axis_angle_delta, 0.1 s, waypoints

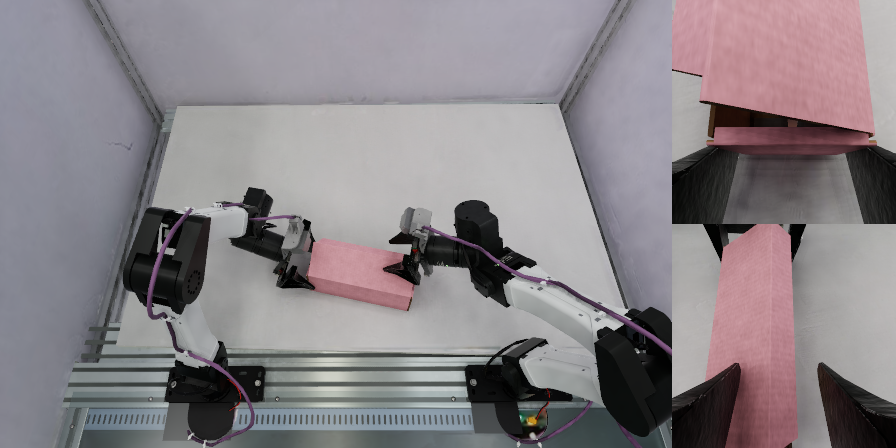R 228 -58 132, 25 91 -32, 97 -24 7, 58. L 240 103 36, -21 -90 -39, -97 23 0, 78. Camera -167 21 946, 50 4 -87, 0 -100 -4

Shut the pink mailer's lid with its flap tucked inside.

right position: -0.2 0.0 -0.1; rotation: -0.35 0.62 0.70 0.8
left position: 0.0 0.0 0.0; rotation: -0.41 -0.52 0.74 0.2; gripper: 6.9
